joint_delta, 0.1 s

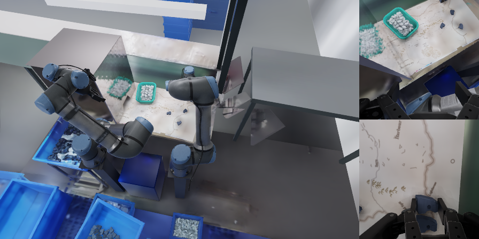R joints -78 -118 -104 -48 90 -67, 604 -306 18, 0 0 -100, 98 -19 0, 36. L joints -17 -31 -103 -148 65 113, 221 192 415, 35 -29 -89, -63 -78 1, 87. Camera -462 -342 1250, 56 6 -83, 10 -99 0

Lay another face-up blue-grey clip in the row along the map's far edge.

R500498498503500500464 L500500500500500500501
